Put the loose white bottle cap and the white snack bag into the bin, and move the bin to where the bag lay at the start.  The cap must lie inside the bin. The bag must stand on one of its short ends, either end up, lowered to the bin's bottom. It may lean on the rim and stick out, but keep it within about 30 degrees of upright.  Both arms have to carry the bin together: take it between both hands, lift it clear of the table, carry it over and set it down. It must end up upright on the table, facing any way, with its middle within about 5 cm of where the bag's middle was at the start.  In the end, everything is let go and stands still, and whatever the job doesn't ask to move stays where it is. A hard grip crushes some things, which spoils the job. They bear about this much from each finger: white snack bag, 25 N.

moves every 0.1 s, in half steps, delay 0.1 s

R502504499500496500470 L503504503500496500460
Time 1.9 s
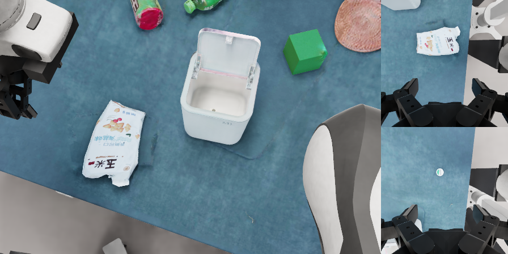C569 R555641282501600495473495404085e523553171 L437640318499600497471497404085e404553206

R502508499500494500470 L504508505500494500460
R506520500500484500473 L511522513500484500460
R510532499500476500482 L518536521500474500463
R515550499501464502491 L529556534500462500473
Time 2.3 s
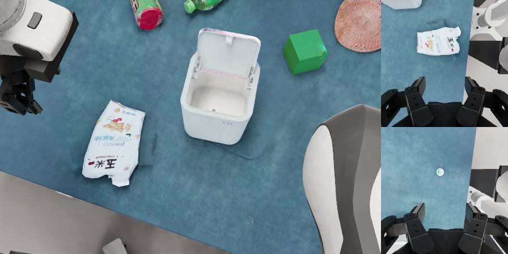C569 R555641282501600495477496403059e523553171 L437640319499600498474498404058e404552207

R520566497501456502500 L536572540500454500483
R521576495501450502500 L539584545500448500492
R521580495500446500500 L541588545498446501500
R520580495500444500500 L542590547497444499500
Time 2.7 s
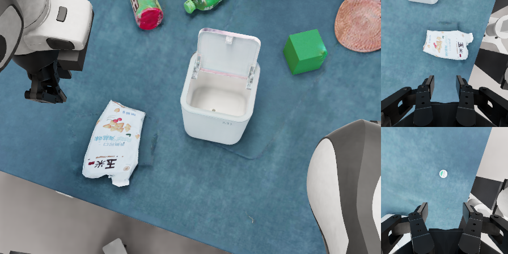C569 R557648282501600496497496400055e526552173 L442648324499600499495499400036e408549215

R520578495500442500500 L542588547499442498500
R520578495501442502500 L541586551499442498500
R520578495501444502500 L542584553499442498500
R520578495501444502500 L545582554499442498500
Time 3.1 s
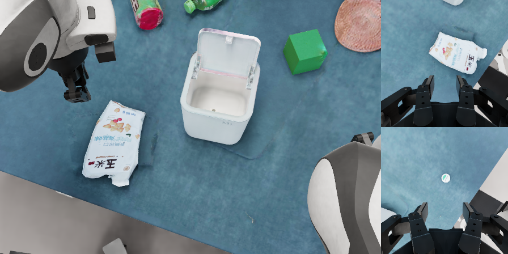C569 R560658282502600497525497403055e530550176 L447660330499600500522500402036e414546228

R518578496498444501500 L547582555499442498500
R518578496498444501500 L547582555497442499500
R518580498498442501500 L547584555497442499500
R520580497501442502500 L544584559499442498500
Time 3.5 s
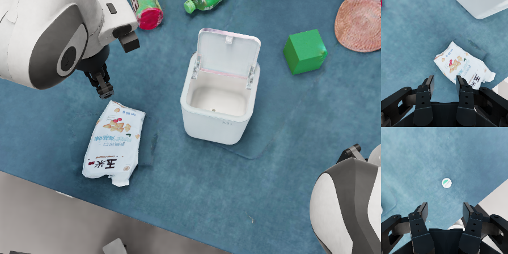C569 R563668281502600498550498413055e533548182 L453670337499600500549500413036e418545242

R520580495501444502500 L542586559500442500500
R517580494500444500500 L536590555500444500500
R515580495498444501500 L535592551500444500500
R509580495498444501500 L527594541500446500500
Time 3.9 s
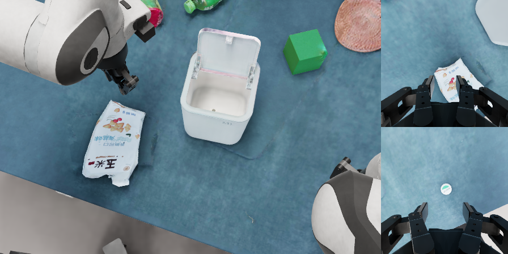C569 R566678281501600500572499430055e537546190 L458681343500600500572500430036e421547257

R507576495498446501500 L522588532500450500500
R505562496498458501500 L517572524500462500500
R502558495498462501500 L510560518500468500500
R501554496500464500500 L505548515501474502500
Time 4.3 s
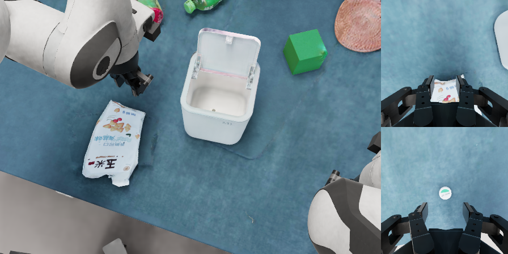C569 R567687281500600500586500450055e541545200 L461693346500600499586499448036e423551270

R501550496500468500500 L503542514503478501500
R498542494500474500500 L504534511503484501500
R498538494500478500500 L505528509503488501500
R498534494500482500500 L506522506503490501500
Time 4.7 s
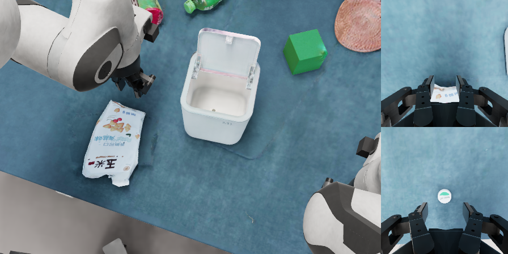C569 R568692281501600500593499463055e542545207 L461698347500600499590499457036e423553275

R498532494501482502500 L505520507503492501500
R498532494499482503500 L505518507503492501500
R498526494499488503500 L505516507503494501500
R498524494500488500500 L505514507
